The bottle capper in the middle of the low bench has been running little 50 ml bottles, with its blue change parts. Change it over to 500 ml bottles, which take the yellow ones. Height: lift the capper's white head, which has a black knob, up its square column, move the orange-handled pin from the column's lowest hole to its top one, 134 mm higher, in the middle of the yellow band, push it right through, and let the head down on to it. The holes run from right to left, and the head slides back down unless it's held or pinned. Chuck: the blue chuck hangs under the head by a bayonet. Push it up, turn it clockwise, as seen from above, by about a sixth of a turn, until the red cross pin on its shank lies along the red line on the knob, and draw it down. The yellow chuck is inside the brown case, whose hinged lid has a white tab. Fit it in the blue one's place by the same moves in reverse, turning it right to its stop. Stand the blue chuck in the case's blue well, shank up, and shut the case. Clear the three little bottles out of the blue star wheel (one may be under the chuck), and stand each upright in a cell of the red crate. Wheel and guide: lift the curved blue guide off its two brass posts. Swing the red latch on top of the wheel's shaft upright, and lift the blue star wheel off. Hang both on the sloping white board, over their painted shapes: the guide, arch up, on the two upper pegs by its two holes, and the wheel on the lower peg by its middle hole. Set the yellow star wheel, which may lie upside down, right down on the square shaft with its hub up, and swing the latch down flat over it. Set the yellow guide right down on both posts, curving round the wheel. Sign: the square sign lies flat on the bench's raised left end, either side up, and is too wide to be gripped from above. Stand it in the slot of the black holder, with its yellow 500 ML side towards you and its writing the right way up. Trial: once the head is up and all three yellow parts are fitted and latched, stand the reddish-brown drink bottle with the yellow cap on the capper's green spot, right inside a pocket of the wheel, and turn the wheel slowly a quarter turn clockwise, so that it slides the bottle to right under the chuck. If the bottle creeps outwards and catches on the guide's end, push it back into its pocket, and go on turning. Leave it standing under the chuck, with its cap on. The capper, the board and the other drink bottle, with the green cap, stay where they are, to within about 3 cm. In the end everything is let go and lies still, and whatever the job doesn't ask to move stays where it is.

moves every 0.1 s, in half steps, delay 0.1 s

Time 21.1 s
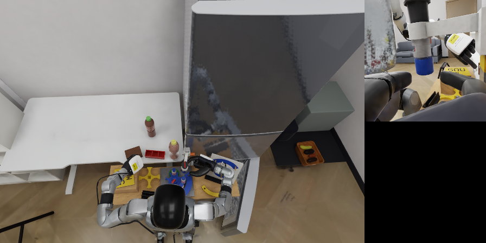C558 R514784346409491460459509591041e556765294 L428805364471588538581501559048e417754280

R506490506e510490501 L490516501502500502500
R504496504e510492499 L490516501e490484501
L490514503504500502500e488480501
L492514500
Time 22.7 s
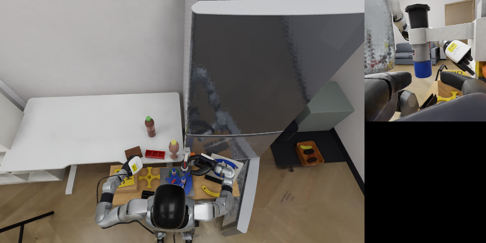C558 R515783347409490461460507591042e557764295 L426809366470586541581500559048e415751281

L489486517e485472523
L493468514e481460519
L495458520
L496456528
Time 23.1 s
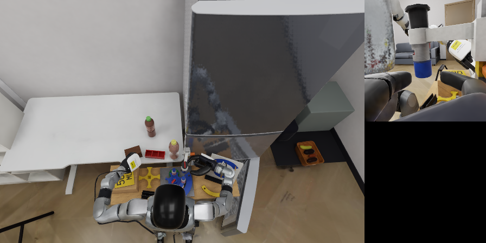C558 R515783347409490461460507591042e557764295 L424806369469587540581502558048e413748285

L494454530
L488458535
L482460539
L480468541
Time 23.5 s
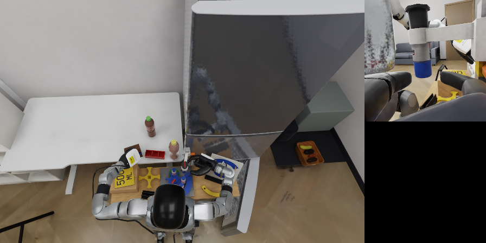C558 R515783347409490461460507591042e557764295 L423799375470586541581501558048e412745289

L480478539
L480488539
L476494539
L479502523
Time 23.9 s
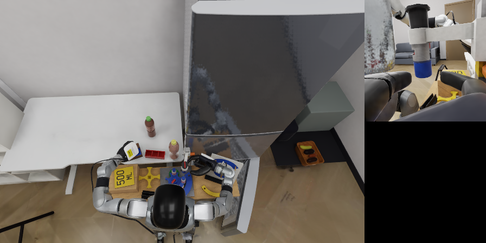C558 R515783347409490461460507591042e557764295 L421794383471586541581500558048e413743297

L483508519e506486528
L485508521e506486528
L487506525
L489504519
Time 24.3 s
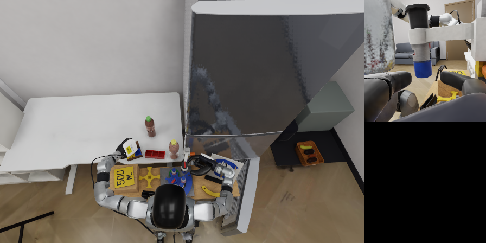C558 R515783347409490461460507591042e557764295 L419795387470587540581501558048e414742302

L489502515
L491502517
L491504519
L491504519
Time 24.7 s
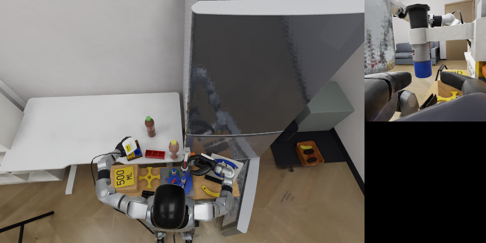C558 R515783347409490461460507591042e557764295 L417795389470587540581501559048e416741306

L491504515e505486520
L492502508e503484514
L498504502
hold
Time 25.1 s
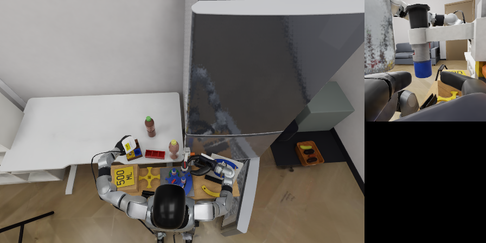C558 R515783347409490461460507591042e557764295 L416796392469586540581501559048e417740308

hold
hold
hold
hold
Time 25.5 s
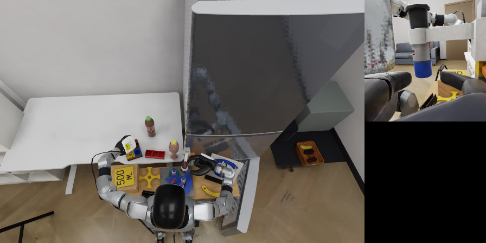C558 R515783347409490461460507591042e557764295 L416796392469586540581501559048e417740309

hold
hold
R488498493
R477496487
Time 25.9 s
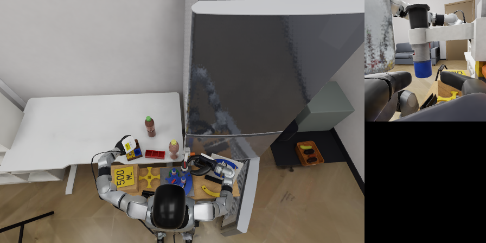C558 R515783347409490461460507591042e557764294 L416796392469586540581501559048e417740309

R471494484
R477494489
R481496491
R485498491
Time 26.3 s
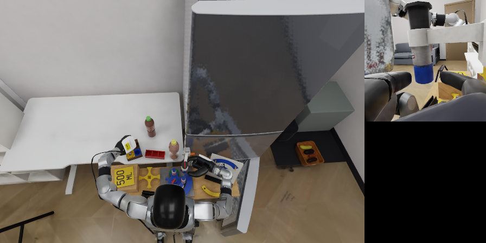C558 R511782345408490461460507592042e557765291 L416796392469586540581501559048e417740309

R483498489
R483500489
R483500489
R487502491
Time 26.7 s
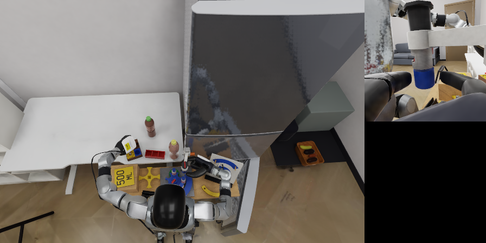C558 R509781343408489461460506592042e557766289 L416796392469586540581501559048e417740309

R492502492
R496504494
R496504496
R498504496
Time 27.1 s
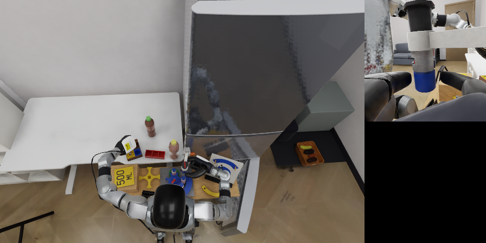C558 R508781343408489461460506592042e557766288 L416796392469586540581501559048e417740309

R498504496498500498460
R498502496498500498460
R500502498498500500477
R500502500500500500478
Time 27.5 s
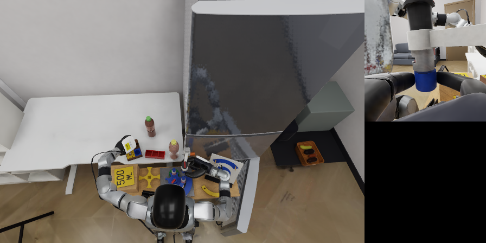C558 R507782342408490461460507591029e557766287 L416796392470586540581501559048e417740309

R500502500500500500478
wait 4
R500496500
R500488500
R500488500
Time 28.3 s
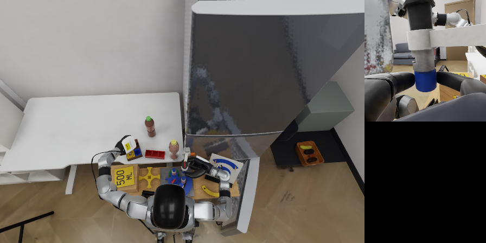C558 R507782342408490461460507591029e557766287 L416796392470586540581501559048e417740309

R500490500
R500492502
R500492502
R500492502
R500492502
R500492502
R500492502
